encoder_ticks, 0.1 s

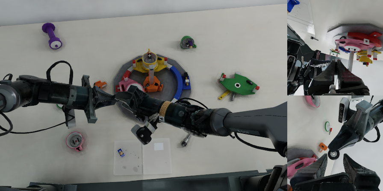R joints 51 103 -37 -13 -41 -83, 256 71 145, 45 83 -33, 16 28 95, 37. L joints 3 100 -41 -74 58 -61, 264 110 128, 9 -81 -58, 94 26 -21, 7. Camera 2 0 695, 43 2 -90, -4 -100 -4
2626,3224,1623,1899,1578,1107,37,2079,3181,1585,1205,2712,1357,7

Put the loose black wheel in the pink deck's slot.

2590,3139,1663,1896,1628,1180,36,2043,3190,1556,1288,2693,1362,0
